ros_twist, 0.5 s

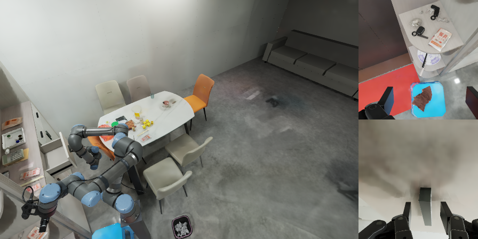R 597 -594 -120, 92 -37 -14, 13 -6 99, 40. L 378 363 426, 50 1 -87, -2 -100 -2, 88. Camera -242 836 1470, -21 -68 -70, -96 29 0

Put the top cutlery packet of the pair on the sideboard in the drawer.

right_twist: {linear: {x: -0.050, y: 0.049, z: 0.013}, angular: {x: 0.02, y: 0.02, z: -0.03}}
right_gripper: {position: 0.040}
left_twist: {linear: {x: 0.000, y: 0.000, z: 0.000}, angular: {x: 0.00, y: 0.00, z: 0.00}}
left_gripper: {position: 0.088}
